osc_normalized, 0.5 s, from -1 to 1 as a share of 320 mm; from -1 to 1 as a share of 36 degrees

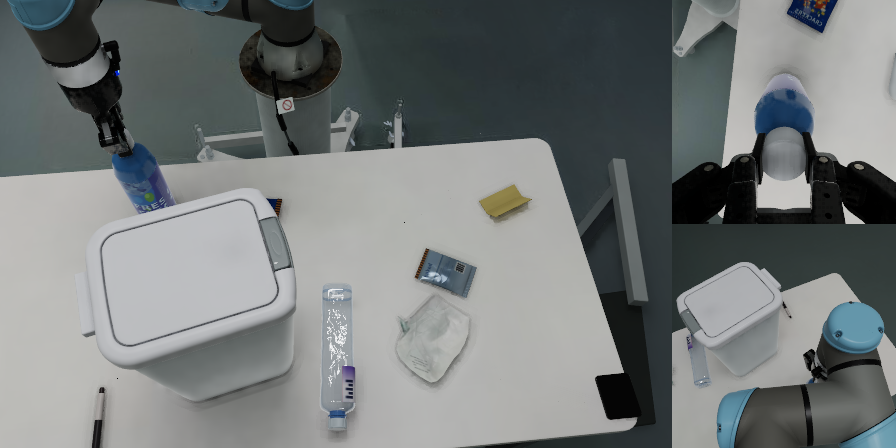R 472 -69 228, 0 0 -100, 77 63 1, 33. Camera 849 441 979, -43 -16 -89, -37 93 1

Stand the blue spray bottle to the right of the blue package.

[0.001, -0.001, -0.015, 0.000, 0.000, 0.000, 0.88]
